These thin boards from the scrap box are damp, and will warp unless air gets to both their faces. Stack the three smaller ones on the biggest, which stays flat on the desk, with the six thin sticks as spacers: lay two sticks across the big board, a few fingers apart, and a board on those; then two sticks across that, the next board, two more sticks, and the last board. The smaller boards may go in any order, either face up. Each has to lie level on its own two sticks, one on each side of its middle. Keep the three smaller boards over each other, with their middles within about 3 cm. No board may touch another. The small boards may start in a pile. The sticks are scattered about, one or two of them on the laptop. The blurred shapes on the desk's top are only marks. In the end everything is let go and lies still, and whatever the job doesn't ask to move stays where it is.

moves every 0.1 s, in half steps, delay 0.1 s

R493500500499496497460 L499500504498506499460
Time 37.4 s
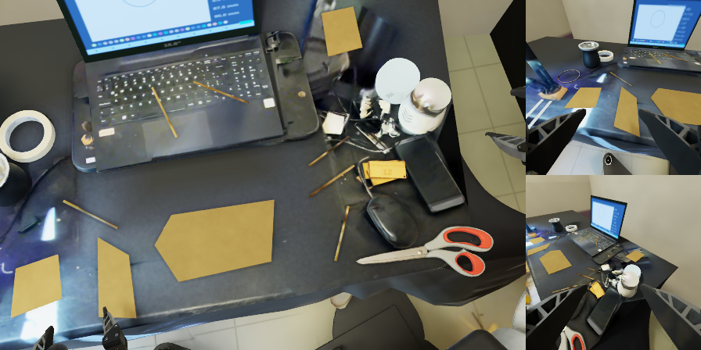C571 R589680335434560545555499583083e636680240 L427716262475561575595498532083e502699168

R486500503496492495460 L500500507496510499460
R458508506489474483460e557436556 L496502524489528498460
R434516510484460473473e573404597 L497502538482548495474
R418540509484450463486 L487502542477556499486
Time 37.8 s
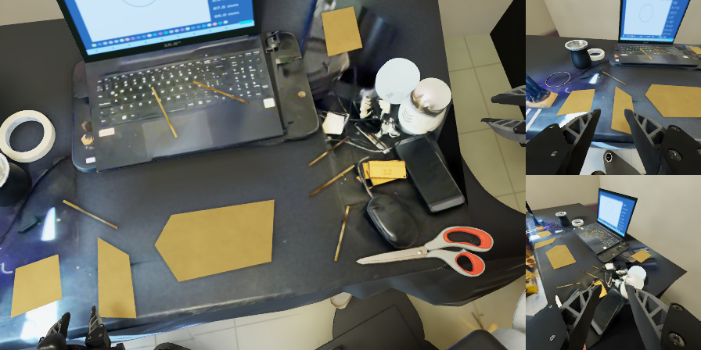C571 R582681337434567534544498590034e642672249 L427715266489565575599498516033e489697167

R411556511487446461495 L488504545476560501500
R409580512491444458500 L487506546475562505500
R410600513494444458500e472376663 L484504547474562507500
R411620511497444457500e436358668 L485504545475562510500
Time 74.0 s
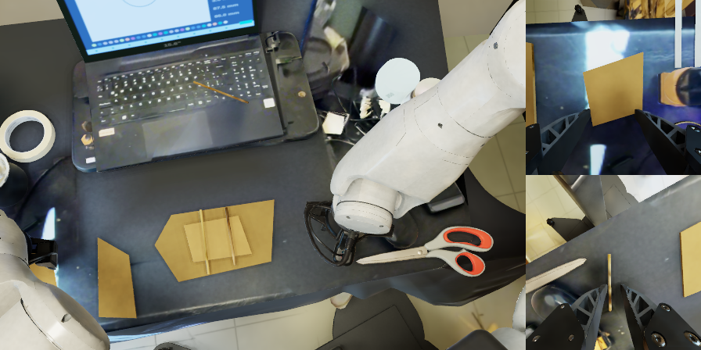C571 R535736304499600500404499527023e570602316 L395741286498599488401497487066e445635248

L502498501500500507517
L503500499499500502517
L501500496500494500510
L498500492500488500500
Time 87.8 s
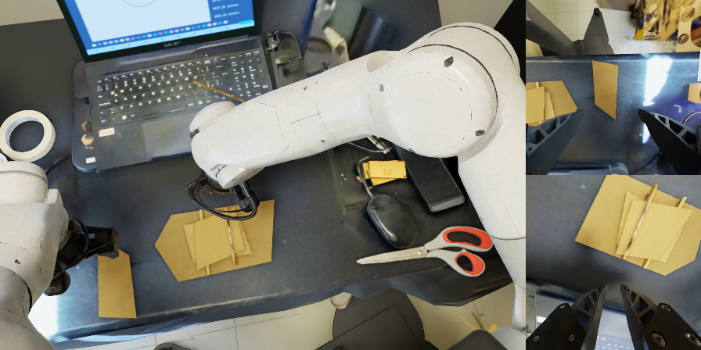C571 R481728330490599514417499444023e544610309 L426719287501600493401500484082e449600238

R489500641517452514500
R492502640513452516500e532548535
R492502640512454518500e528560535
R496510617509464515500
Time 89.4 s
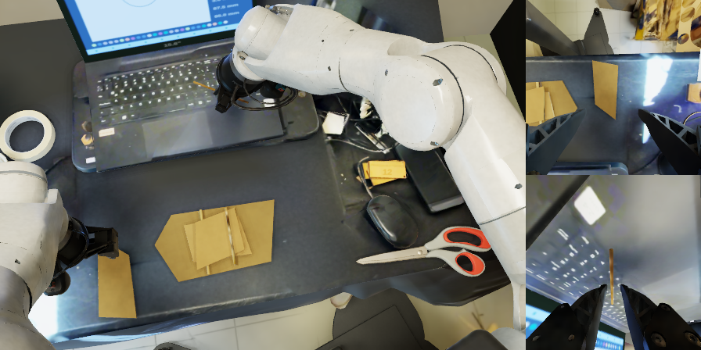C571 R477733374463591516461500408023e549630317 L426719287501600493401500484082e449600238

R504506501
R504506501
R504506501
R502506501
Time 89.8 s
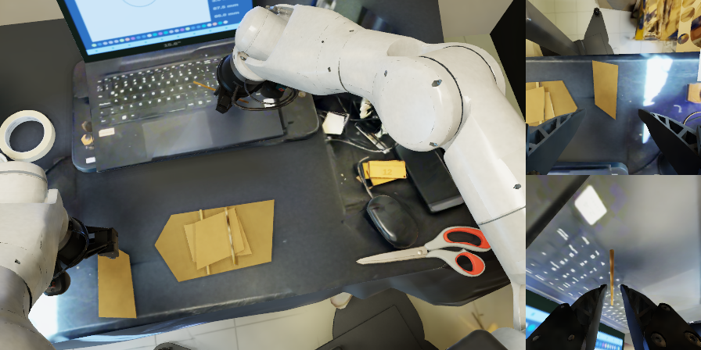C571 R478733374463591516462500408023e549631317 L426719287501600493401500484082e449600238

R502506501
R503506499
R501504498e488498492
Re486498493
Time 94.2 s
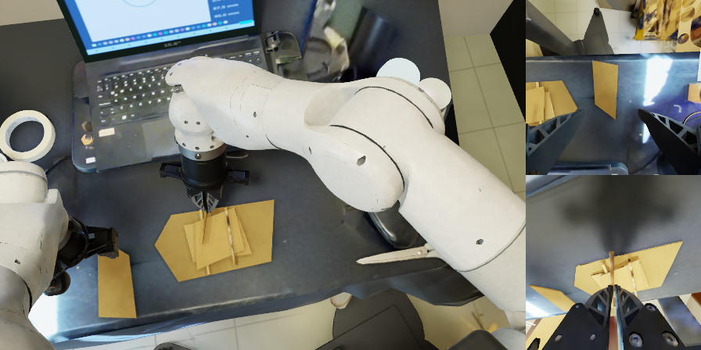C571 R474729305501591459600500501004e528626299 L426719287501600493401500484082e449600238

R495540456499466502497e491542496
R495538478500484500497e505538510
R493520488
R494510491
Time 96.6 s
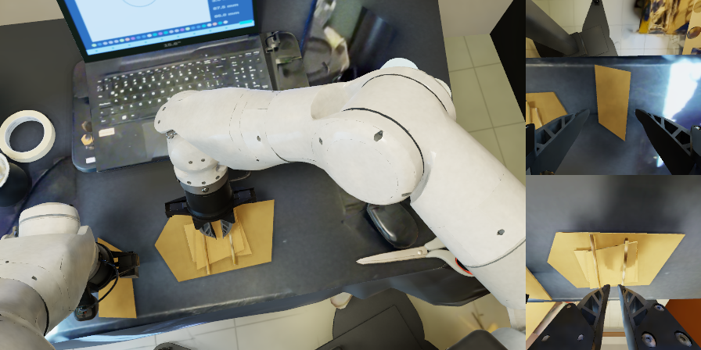C571 R483727297506593464598500517015e532615300 L432733282499600499401499483073e447603239

R639454452514498500500 L501512503
R639478455514498500500 L502504501
R635492457513500499500
R629496460512500500500
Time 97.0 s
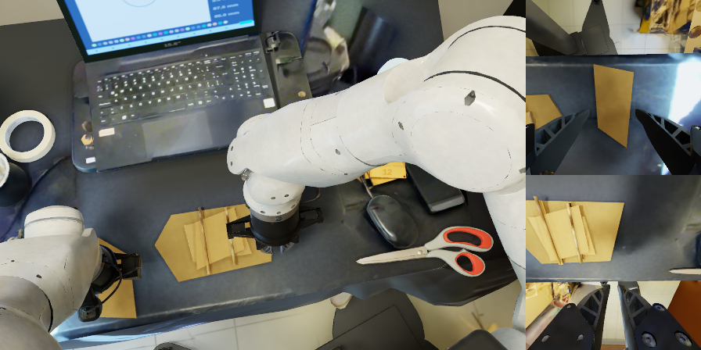C571 R509719288504596474598501518015e544591295 L432735282499600499401499483073e447605240

R593498470507500500500e541464488
R562498478504500498500
R527498491
R511498498
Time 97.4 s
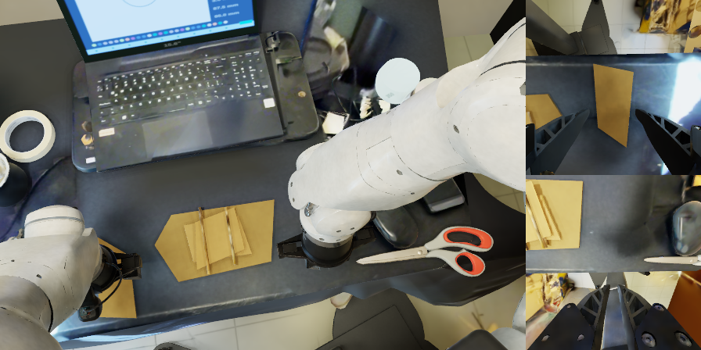C571 R525719283504598479598500518015e551584292 L432735282499600499401499483073e447605240

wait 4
L499502497
L498504496
L498514496
L499522494502500501500
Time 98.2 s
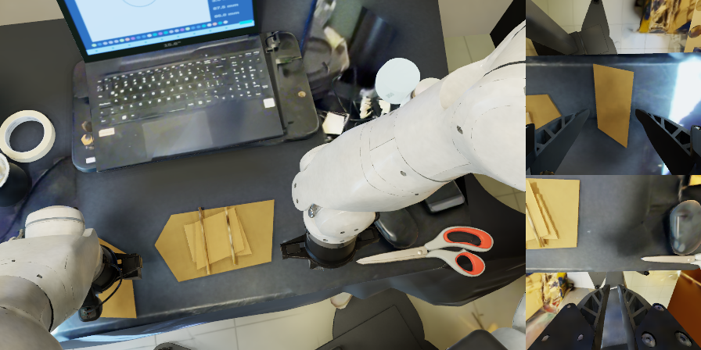C571 R526719283504598479598500518015e551583292 L432736282499600500401499483073e447606240

L499524494
L499522494
L498514496
L497506501
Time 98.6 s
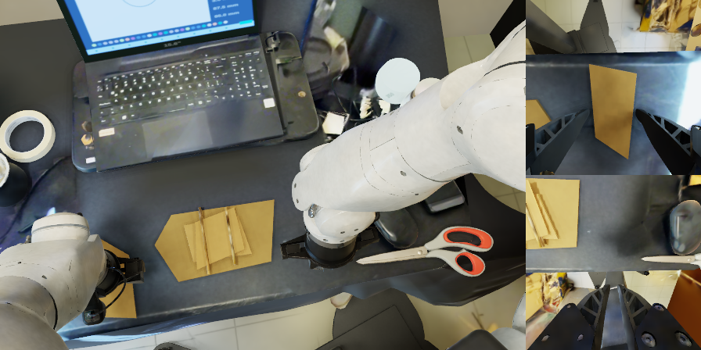C571 R526719283504598479598500518015e551583292 L432741281498600500401498484073e446609241

hold
hold
L499502497500500500475
L499502497500500500475
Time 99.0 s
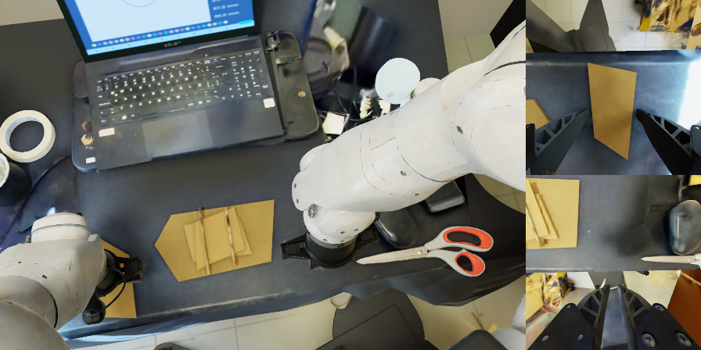C571 R526719283504598479598500518015e551583292 L432741281498600500401498484067e446609241

L502500497498500499486
L504500498498500499490
L503502499500500500490
L501500498500500500490
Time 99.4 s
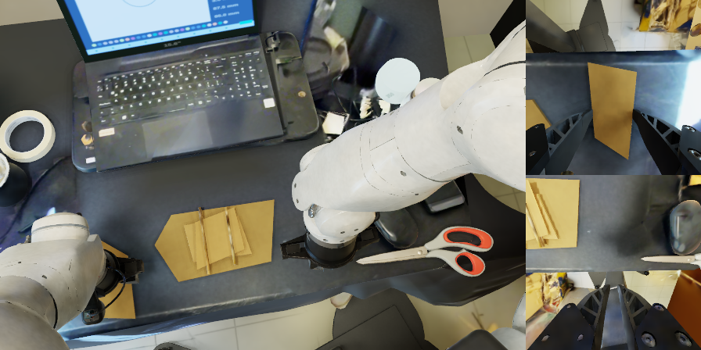C571 R526719283504598479598500518015e551583292 L432741281498600500401498484058e446609241

hold
L503492499
L504484501500502500490
L518458509500518500490
L533436515500534500490
L553440525500550500490
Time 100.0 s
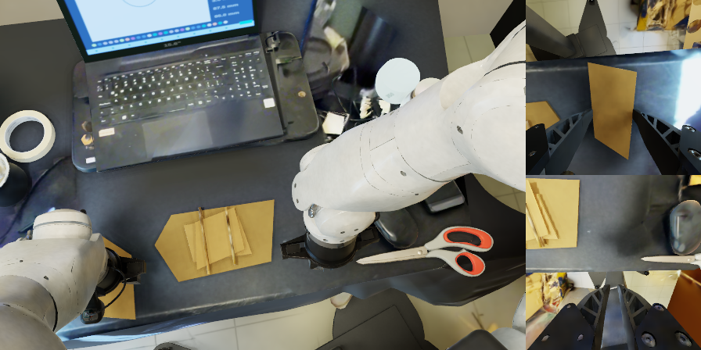C571 R526719283504598479598500518015e551583292 L435734282498600500400498496058e449604241

L567454529500564500490
L573474531500568500490
L572490533500568500490e526492519
L573498531500568500490e525500524
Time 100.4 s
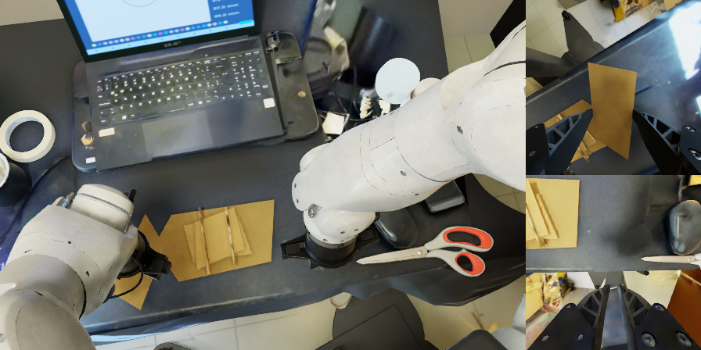C571 R526719283504598479598500518015e551583292 L448728288498600501408498539058e455598243

L576500530500568500490
L576498530500568500490
L574498529500568500490
L571504530499566502490
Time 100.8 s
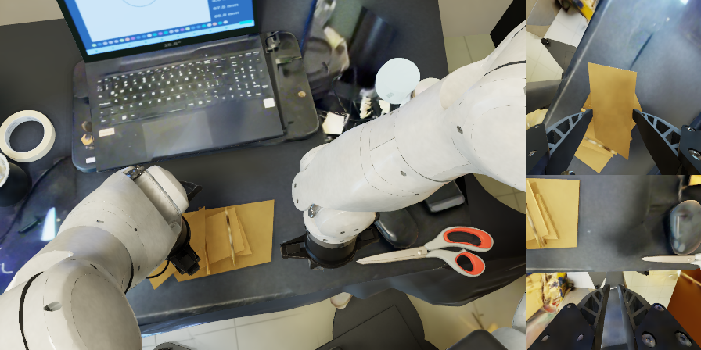C571 R526719283504598479598500518015e551583292 L463728295499600502439498580058e462599249

L569508533499566502490
L553520525500552500490
L537532520500536500490e517528525
L518530509500518500490
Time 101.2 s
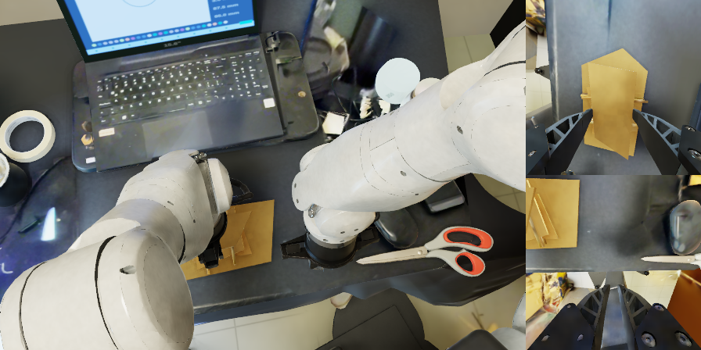C571 R526719283504598479598500518015e551583292 L476731300499600502478498598058e470601256

L507522507
L497512505
L498504503
L498500503
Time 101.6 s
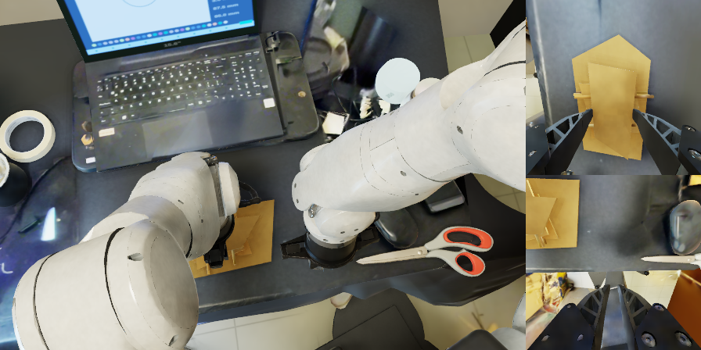C571 R526719283504598479598500518015e551583292 L478735300500600501483499599058e470605258

L498500503
L498500503
L498500503
L496500502
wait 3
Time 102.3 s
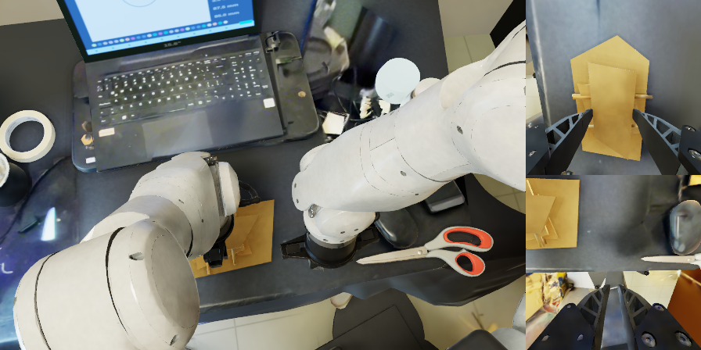C571 R526719283504598479598500518015e551583292 L478735301500600502483498599058e470605258

hold
L500500500500500500514
L500498500500500500512
L498492499500500500507
L497484498
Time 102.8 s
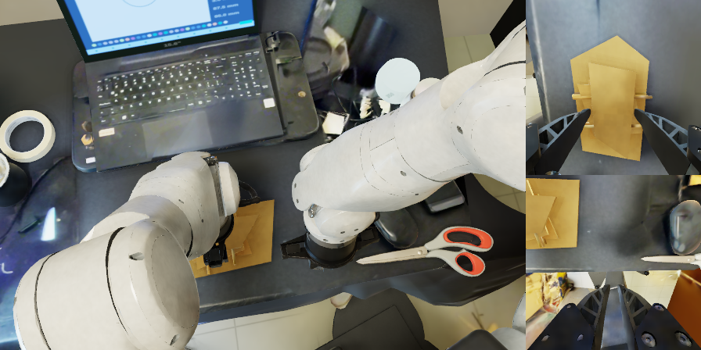C571 R526719283504598479598500518015e551583292 L478735301500600502483498599069e470604258

L471450479
L447422461
L414410442
L399412424
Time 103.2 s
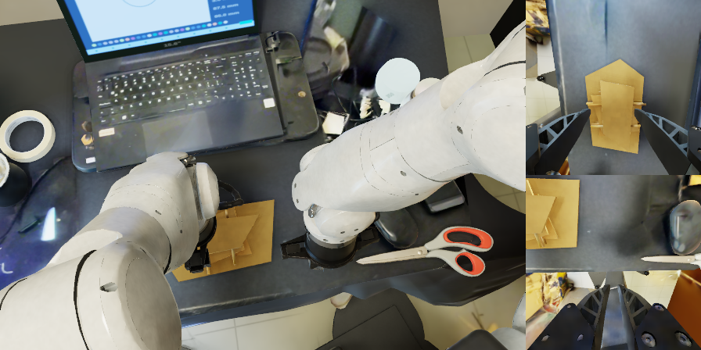C571 R526719283504598479598500518015e551583292 L469724296499600502484498599069e467595250

L395440422
L402468427
L436488449
L464494472
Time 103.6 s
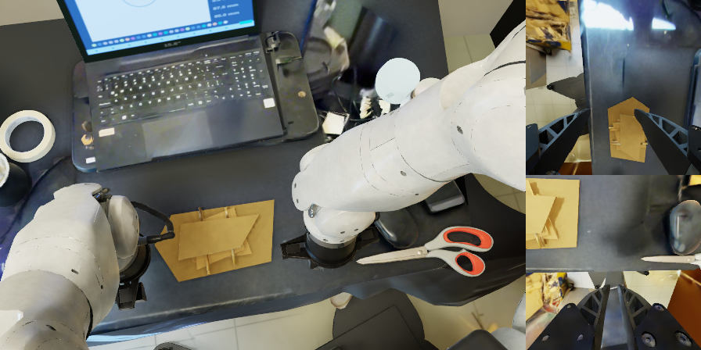C571 R526719283504598479598500518015e551583292 L448713281499600502483498599069e461586236

L487498487
L496498495
L503498499
hold
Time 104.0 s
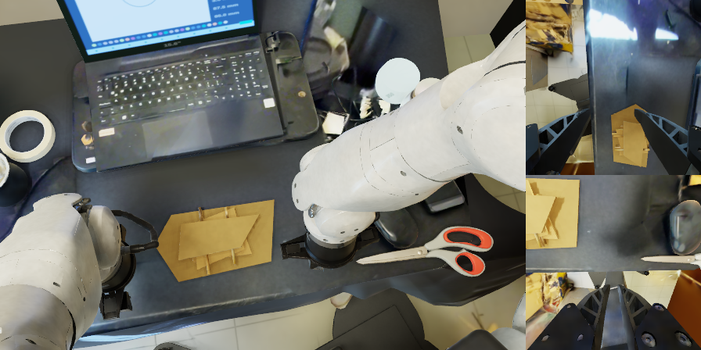C571 R526719283504598479598500518015e551583292 L445713279499600502483498599069e460586234

hold
hold
hold
hold
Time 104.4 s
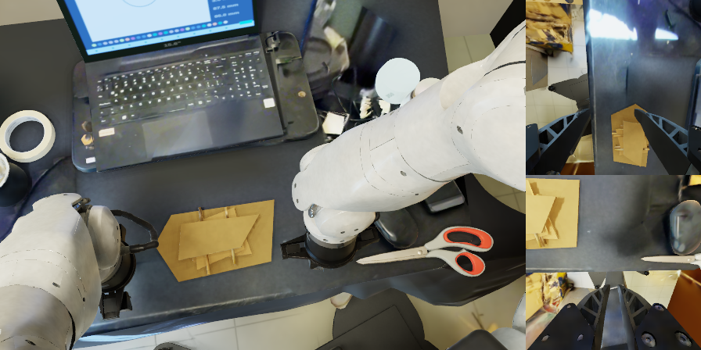C571 R526719283504598479598500518015e551583292 L445713279499600502483498599069e460586234

hold
hold
hold
hold
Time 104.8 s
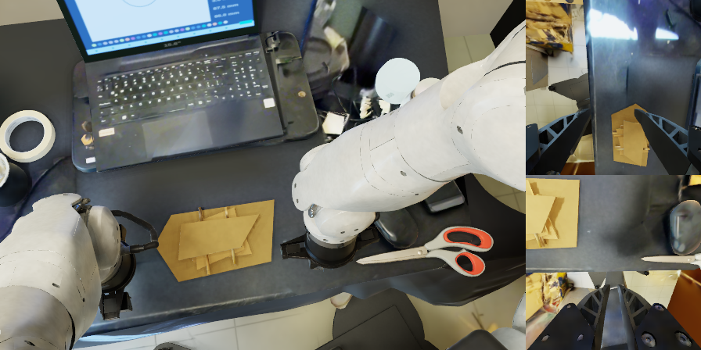C571 R526719283504598479598500518015e551583292 L445713279500600502483498599069e459586233

hold
hold
hold
hold
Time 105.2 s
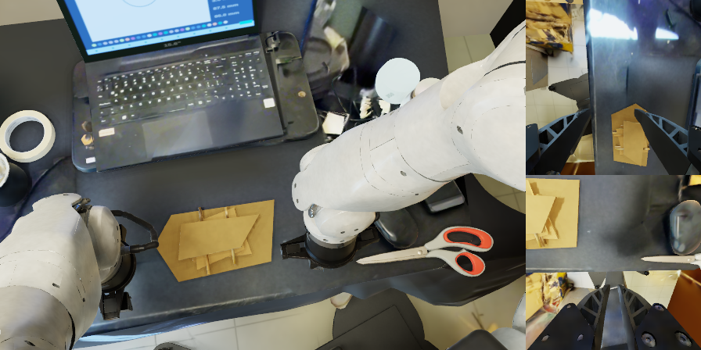C571 R526719283504598479598500518015e551583292 L445713279500600502483498599069e459586233

done
